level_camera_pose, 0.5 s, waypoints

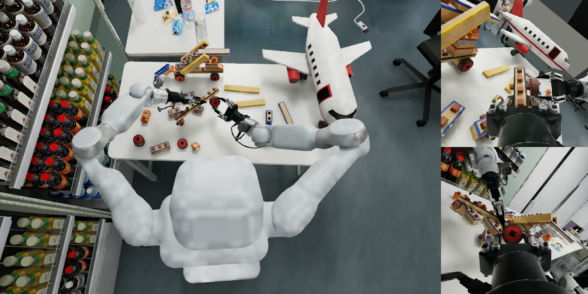R -30 1078 591, -69 25 68, 47 -56 68, 51. L -92 1097 610, 91 40 8, 33 -60 -73, 31. Camera 1216, -1 95 32, 100 1 0
R493770398431525568547444568051 L477774403591540508533440427031

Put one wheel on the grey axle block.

R492771399431525568547444568010 L478774402591540507532440427000
